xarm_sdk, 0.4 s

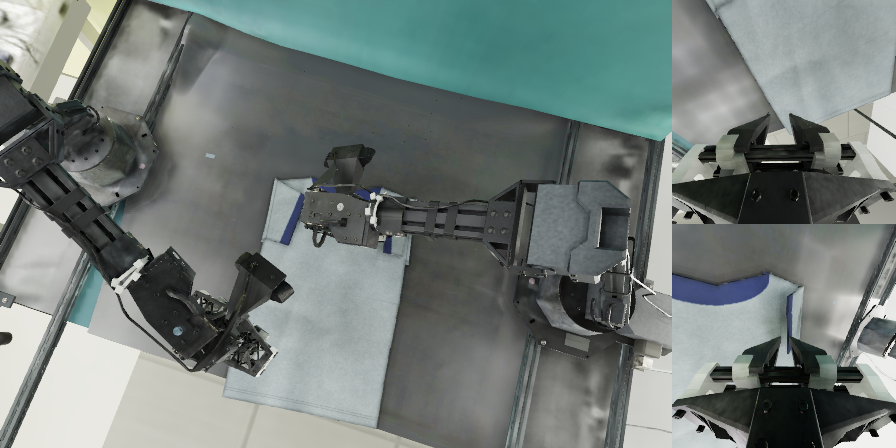R 15 -94 50, 19 -49 -85, 14 -84 52, 13. L -229 81 94, 2 -5 -100, -35 -93 4, 31. Camera -167 -59 804, 22 6 -97, 29 -96 1
right.set_servo_cartesian([15.1, -94.0, 50.4, 148.7, -5.0, 12.7])
right.set_gripper_position(145)
left.set_servo_cartesian([-229.5, 80.7, 93.6, 177.4, -2.0, -20.6])
left.set_gripper_position(338)

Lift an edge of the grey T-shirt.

right.set_servo_cartesian([10.7, -92.8, 67.1, 149.3, -4.9, 13.6])
right.set_gripper_position(349)
left.set_servo_cartesian([-244.4, 77.7, 89.7, 175.8, -3.2, -28.3])
left.set_gripper_position(348)
